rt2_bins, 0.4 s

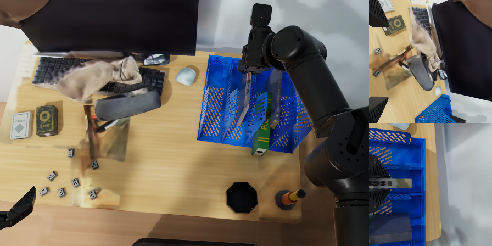R 659 -107 169, 30 -3 -95, -8 -100 1, 17. L 266 459 302, 76 -28 -59, -34 -94 0, 108. Camera 148 61 1071, 34 2 -94, 6 -100 0

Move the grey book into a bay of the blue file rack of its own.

0 128 127 121 128 129 127 255 128 128 128 128 128 128 0
